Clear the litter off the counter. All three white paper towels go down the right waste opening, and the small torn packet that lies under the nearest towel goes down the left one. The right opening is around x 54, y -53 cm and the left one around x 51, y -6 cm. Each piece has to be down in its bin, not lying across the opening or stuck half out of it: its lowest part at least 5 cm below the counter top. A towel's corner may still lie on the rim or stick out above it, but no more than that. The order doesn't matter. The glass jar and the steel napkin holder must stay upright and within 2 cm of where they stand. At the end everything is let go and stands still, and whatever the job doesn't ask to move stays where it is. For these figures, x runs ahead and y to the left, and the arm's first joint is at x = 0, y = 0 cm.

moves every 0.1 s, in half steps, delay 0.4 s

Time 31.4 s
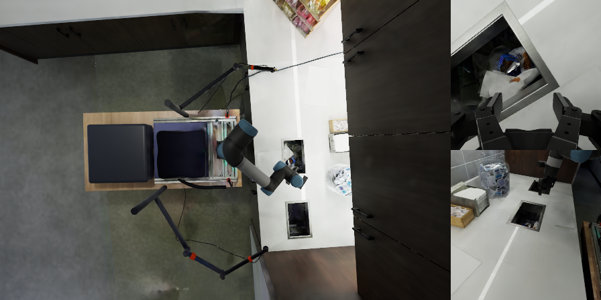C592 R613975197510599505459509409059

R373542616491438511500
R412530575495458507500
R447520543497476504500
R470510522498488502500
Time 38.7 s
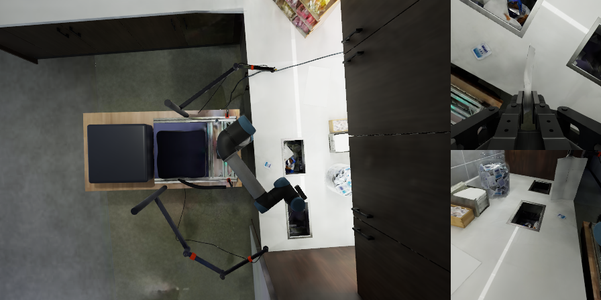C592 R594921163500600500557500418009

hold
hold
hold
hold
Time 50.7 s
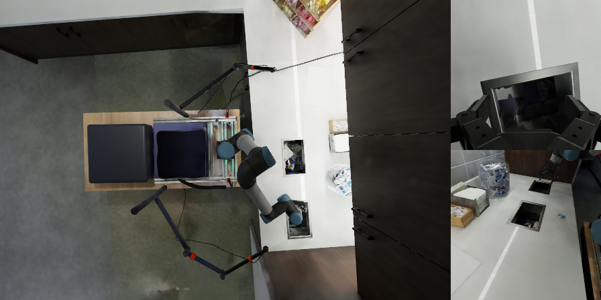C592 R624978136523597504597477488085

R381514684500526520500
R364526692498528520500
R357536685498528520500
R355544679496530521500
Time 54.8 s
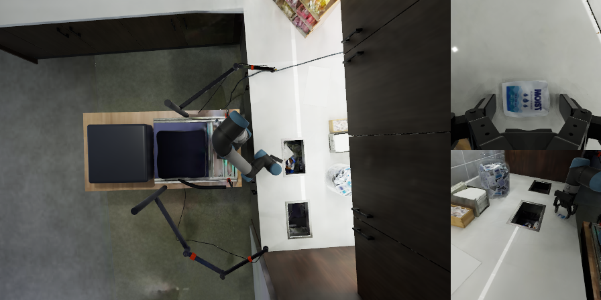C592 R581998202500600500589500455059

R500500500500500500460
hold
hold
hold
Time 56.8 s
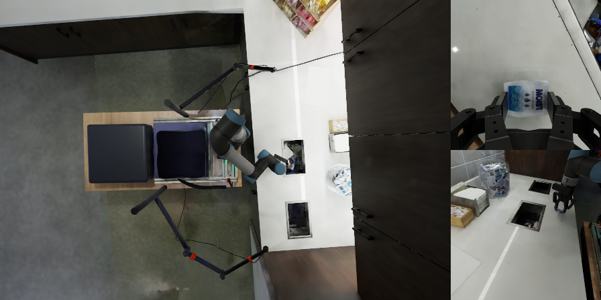C592 R586989203500600500589500455044

R508500501500494500490
R531498506500476500490
R566496514500450500490
R604498526500420500490
R640502543500394500490
R667510560500376500490
R679520579500366500490
R674528590500370500490
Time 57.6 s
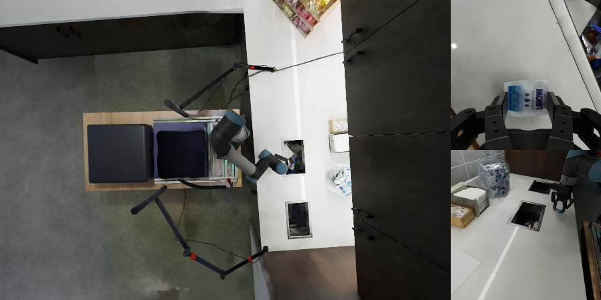C592 R590988204500600500594500466044

R656532592500384500490
R620530578500410500490
R579524555500440500490
R547518535500464500490
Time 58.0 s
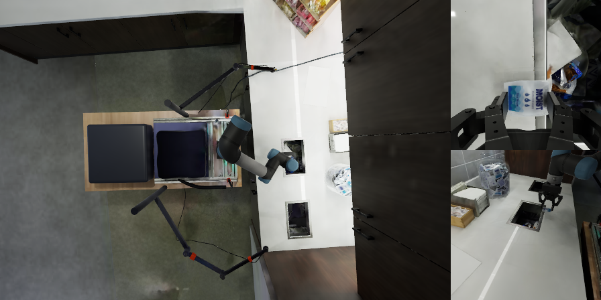C592 R610989211500600500599500517044

R525512519500480500490
R511508509500490502490
R506506503
R502504502
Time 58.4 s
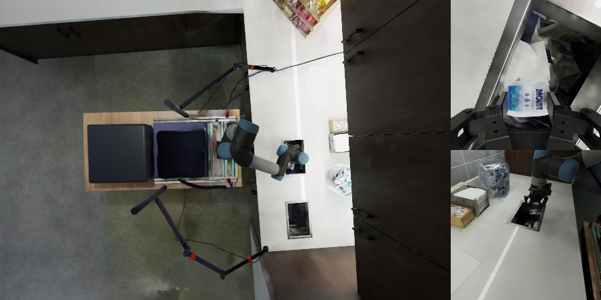C592 R624992220500600500587500550044

R502504500
hold
hold
hold
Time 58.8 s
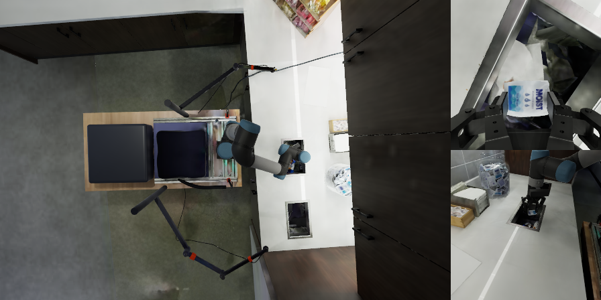C592 R625992221500600500584500554044

hold
hold
R498496500500502498522
R498494500500502498522
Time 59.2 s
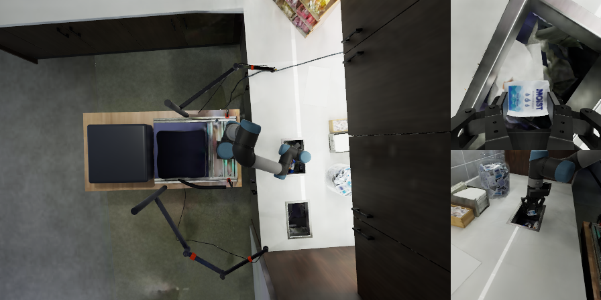C592 R625993221499600500584501554044

R498486500500502498522
R498480502500500498522
R500460514500500500519
R499442528500500500505
R501448526
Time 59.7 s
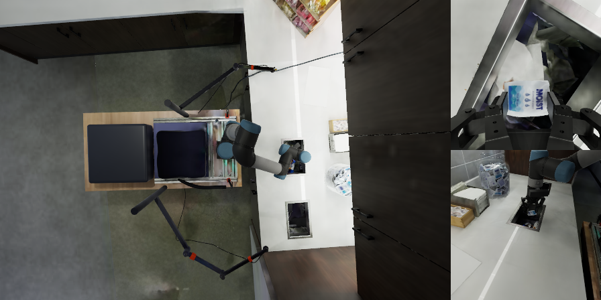C592 R625993221499600500584501554047

R501458522
R502472514
R501484506
R500490504
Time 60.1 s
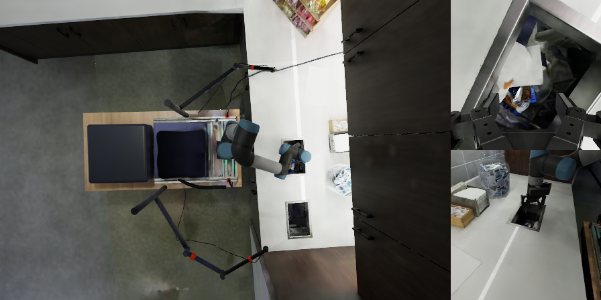C592 R625989223499600500584501554066

R500492502
R500494500
R500496500
hold
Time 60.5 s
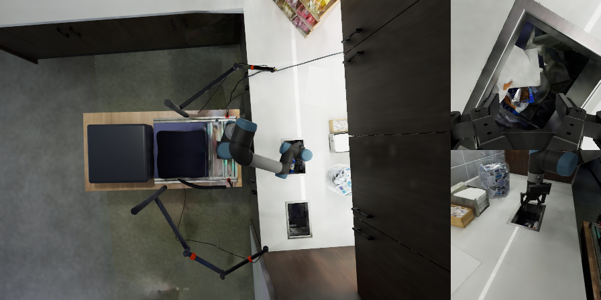C592 R625986224499600500584501553066

hold
hold
hold
hold
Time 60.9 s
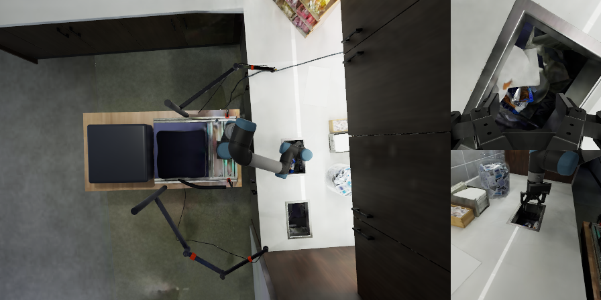C592 R625985224500600500585501553066

R511500509500496500500
R540494533500486500500
R582488575500470500500
R624484628502452500500
R660482690500434500500
R633488665500444502500
R641492714500434502500
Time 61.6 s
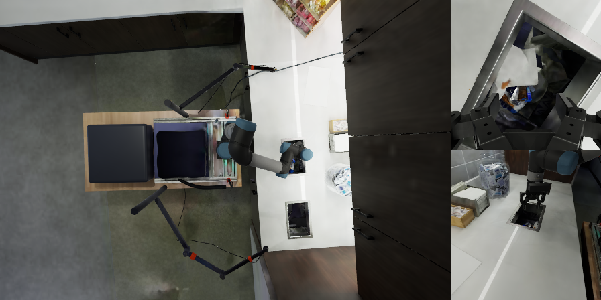C592 R628984226500600500583500556066

R638498759500428502500
R607500717500440502500
R600506758500434502500
R566508693500452502500
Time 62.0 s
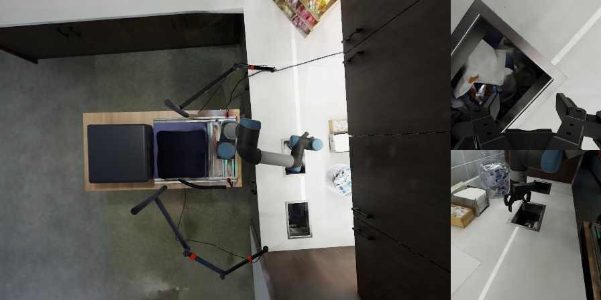C592 R645982245500600500567500574066

R560514728500446502500
R546518746500444502500
R532518700500454502500
R522520695500456500500
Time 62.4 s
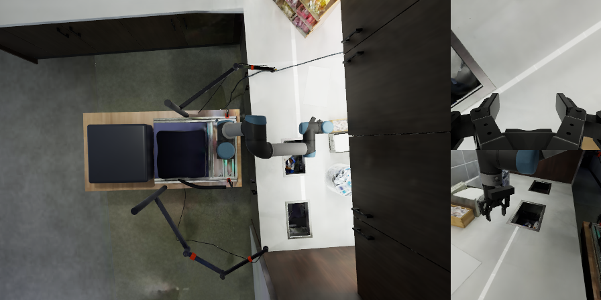C592 R659981274500600500545500589066

R511518652500466500500
R505516608500476500500
R500514568500486502500
R498510536500492502500
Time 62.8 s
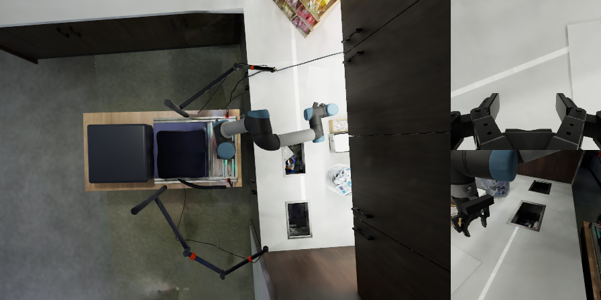C592 R664982299500600500526500597066

R498510518
R499508508
R499508504
R500508502
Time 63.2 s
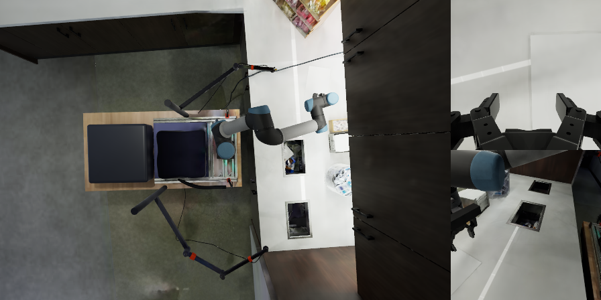C592 R665983312501600500517500599066

R500506502
hold
hold
hold
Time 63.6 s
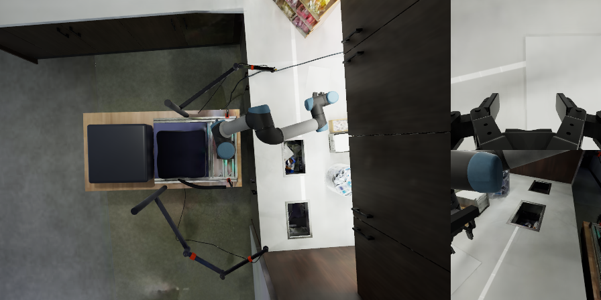C592 R665984313500600500516500599066

hold
hold
R504508500500500500494
R510520499500498500494
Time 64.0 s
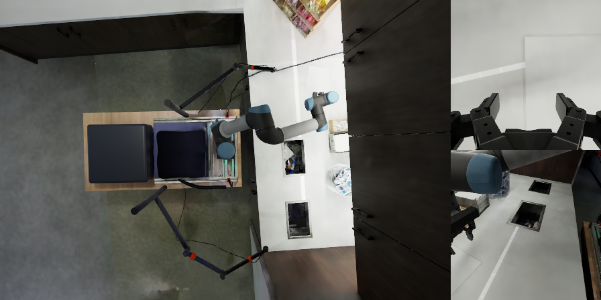C592 R665985313500600500516500599066

R514530498500498500494
R518538500
R520538498
R516542498
R512544497
R510538497
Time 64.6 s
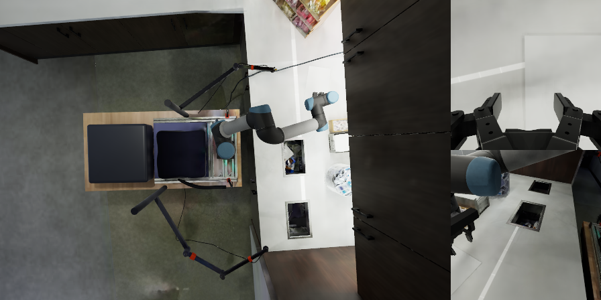C592 R666987313499600500515500599059

R505536495
R503534496
R501528494500500500491
R501522494500500500491
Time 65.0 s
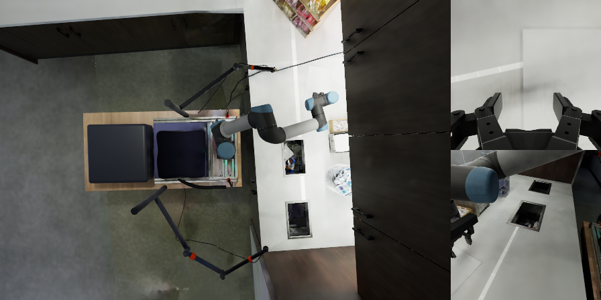C592 R667992313499600500515500599059

R501516494500500500460
R501510494500500500460
R500508496500500500460
R500506496500500500460
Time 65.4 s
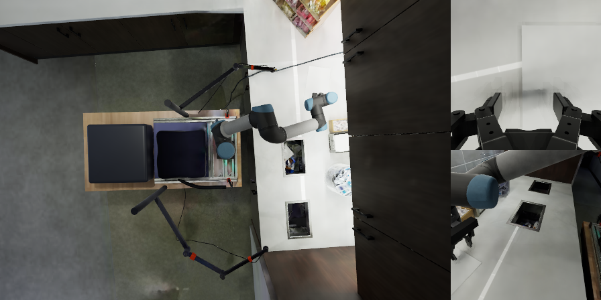C592 R668995313500600500515500599059

R500504496500500500461
R500504496500500500475
R500502498500500500486
R500502498500500500489
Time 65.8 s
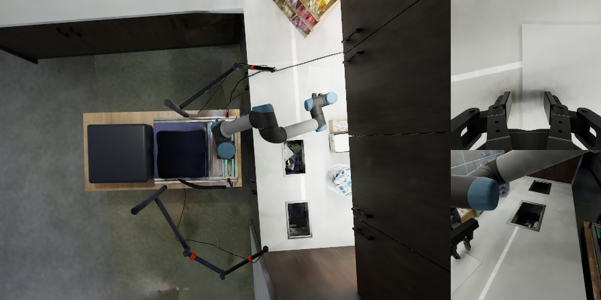C592 R668996313500600500514500599025

R498502498500500500491
R498500498498500500491
R498500498498500502491
hold
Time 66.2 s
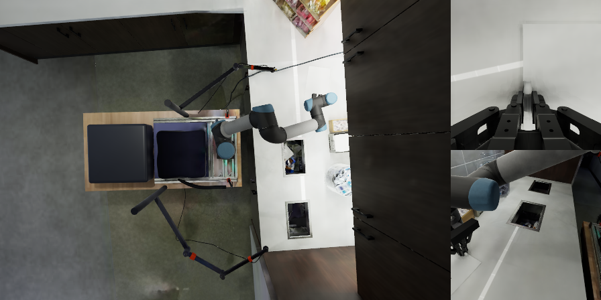C592 R668996313500600500514500599009

hold
hold
hold
R498486500
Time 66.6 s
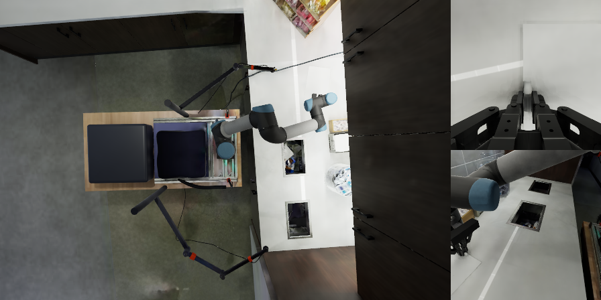C592 R668996313500600500514500599009

R496472499
R489438491
R480408486
R462372472
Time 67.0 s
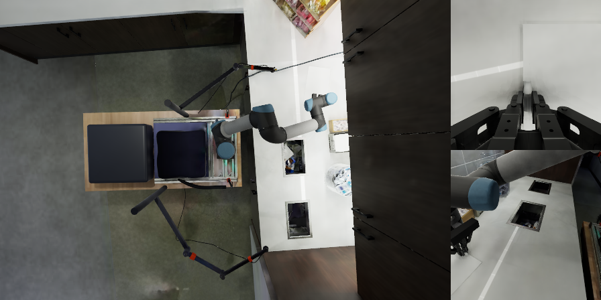C592 R668996313500600500514500599009

R447348460
R429336446
R440370455
R431370448
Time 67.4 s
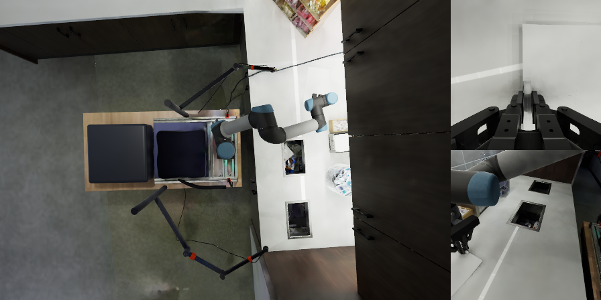C592 R666990311498600500514501599009

R420372441504514498491
R409366431508528497491
R425392445506528497491
R416390440511536495491
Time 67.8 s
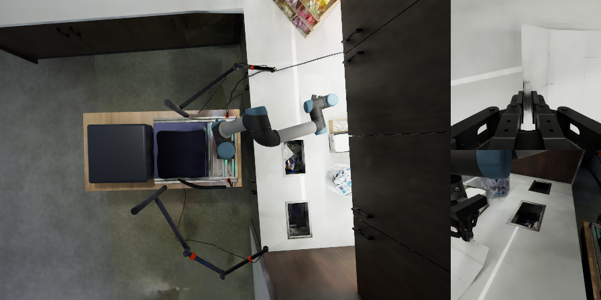C592 R659974306499600500514500599009

R410388437513542494491
R396380428521548491491
R416402442517540492491
R410398437521542489491
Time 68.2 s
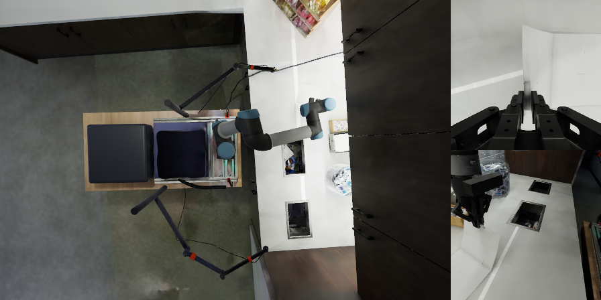C592 R649961299499600502524498597009

R403396431521544487491
R394388422522550485491
R414410438517540488491
R407406435517542488491
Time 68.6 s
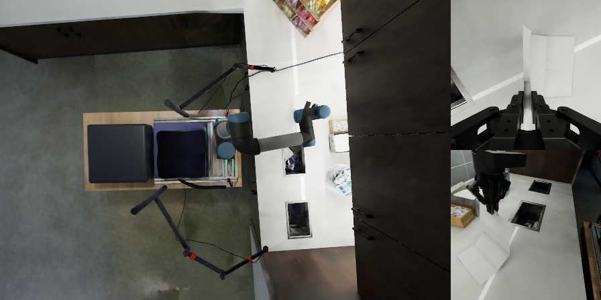C592 R639949291503600509540490591009

R401404432517544488491
R390396421516550486491
R379388414516554484491
R403412433512542486491
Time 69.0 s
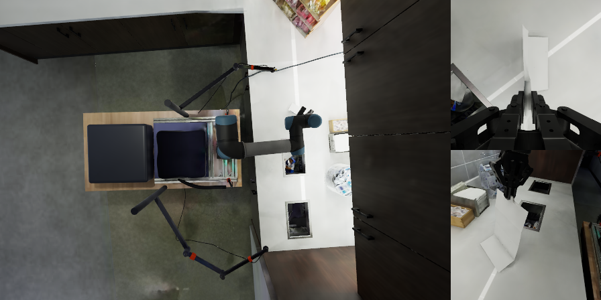C592 R628937282511598516556481581009

R432438454509530491491
R459464475505518493491
R476480489503508496491
R487488496
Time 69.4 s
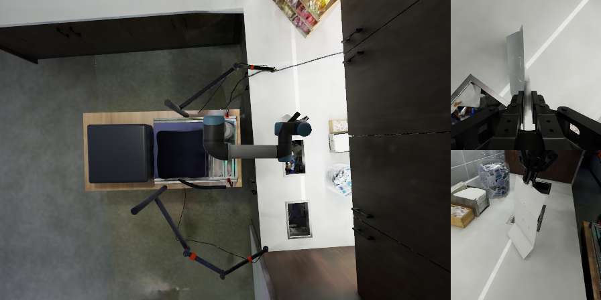C592 R615925273520596519569473567009

R492492499
R496494500
R498496500
hold
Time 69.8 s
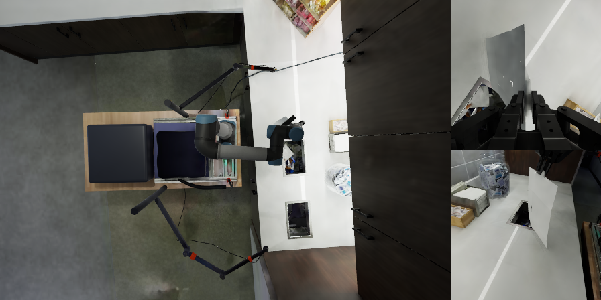C592 R611922269523595520573469561009

hold
hold
hold
hold
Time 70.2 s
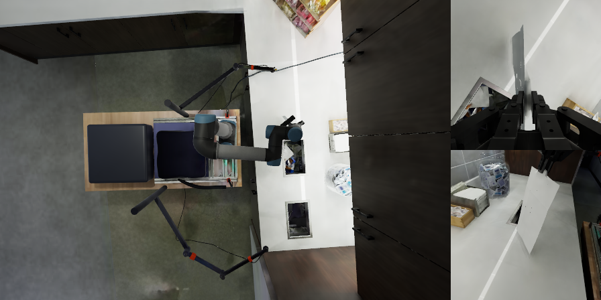C592 R610921269524595520573469561009

hold
hold
hold
hold
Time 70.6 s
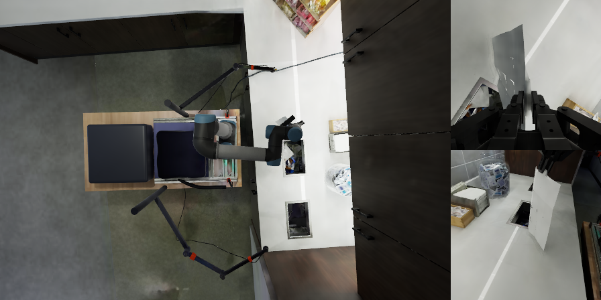C592 R610921269524595520573469561009

hold
hold
hold
R511496491500502500491
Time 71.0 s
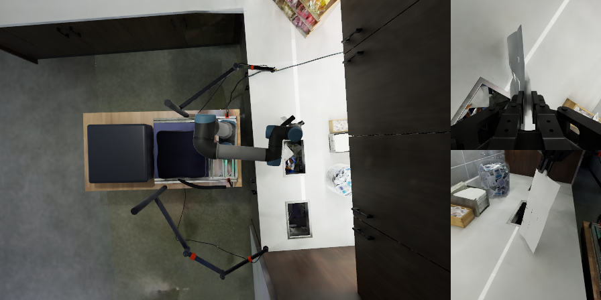C592 R610921269524595520573469561009

R543486458500508500491
R589474406500516500491
R641462334500526500491
R683454254500534500491
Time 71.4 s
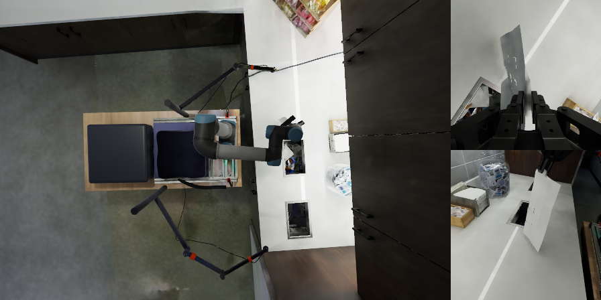C592 R610921269524595520573469561009

R653462284502530500491
R609474334502522500491
R616476280502526500491
R628478194502534500491
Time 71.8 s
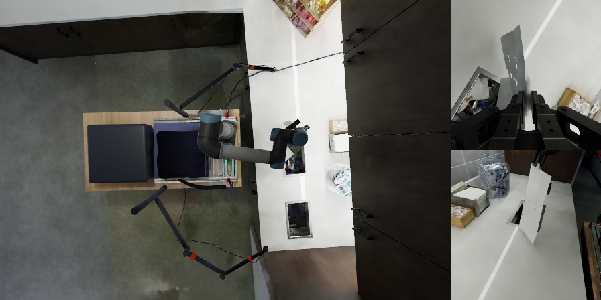C592 R622917257525595518577469556009

R608482229502530500491
R578488285500524500491
R571494221502530500491
R548498285500522500491
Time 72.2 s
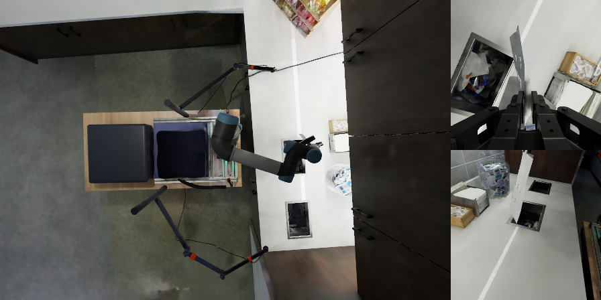C592 R639914231527595516583468547009

R544504180502532498491
R527506243502526498491
R509514158502534498491
R497514232502526498491
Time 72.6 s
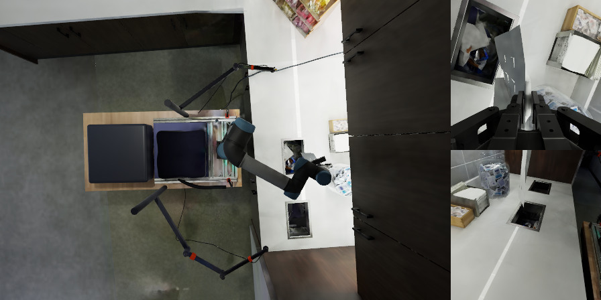C592 R650912200529595512588468536009

R492512300500520500491
R469520246500524498491
R440530191500530498491
R443528233502526498491
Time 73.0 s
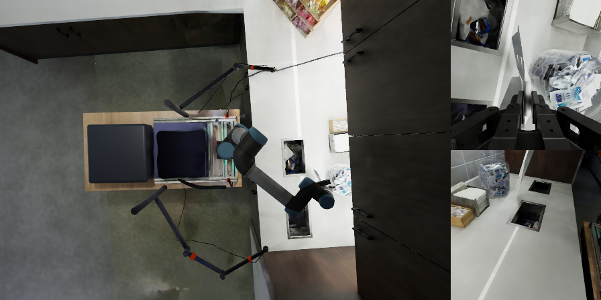C592 R653913165531595509591467526009

R451522296502520498491
R436526292502520498491
R427528297502520498491
R429528315500518500491
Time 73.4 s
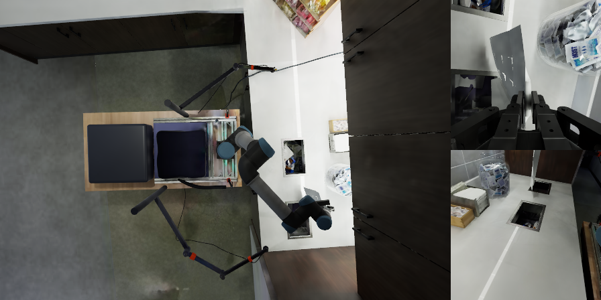C592 R650915134533594506593467516009

R443522360500514500491
R461516412500508500491
R476510451
R487506475
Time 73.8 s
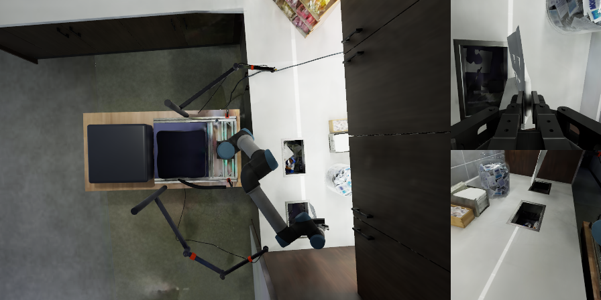C592 R643918110534594503594466509009

R492504487
R495504493
R498502496
hold
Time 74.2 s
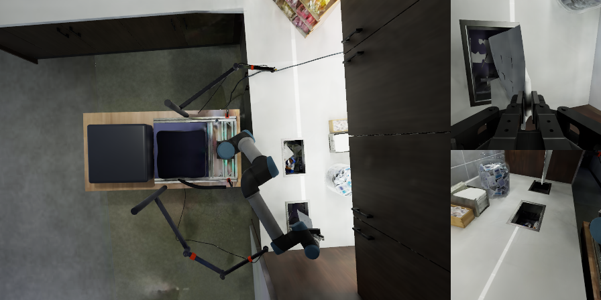C592 R638919100534594502594466506009

hold
hold
hold
hold
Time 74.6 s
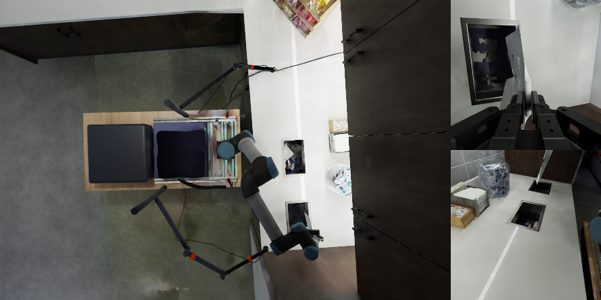C592 R638920099534594502594466505009

hold
hold
hold
hold
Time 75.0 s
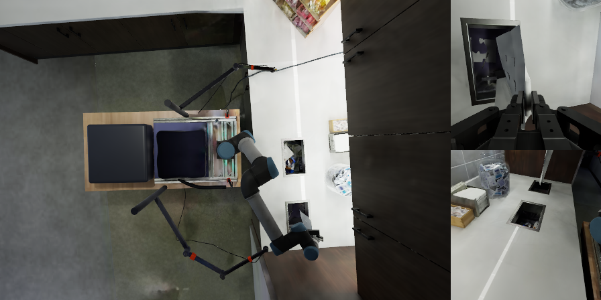C592 R638920099534594502594466505009

hold
hold
hold
R502516498
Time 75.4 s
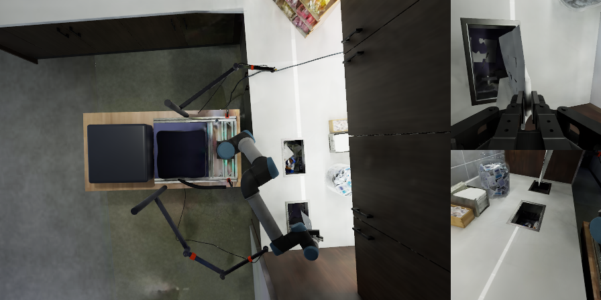C592 R638920099534594502594466505009

R508560487
R515624474
R518698468
R516762470
